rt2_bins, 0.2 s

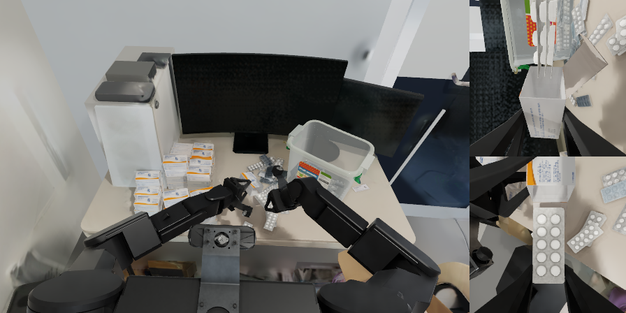R 459 -130 173, 23 46 -86, 46 -83 -32, 33. L 551 -48 164, 68 -69 -25, -19 17 -97, 40. Camera -124 -22 945, 73 2 -69, 4 -100 1

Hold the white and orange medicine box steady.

0 128 128 128 128 128 128 184 128 128 128 128 128 128 161
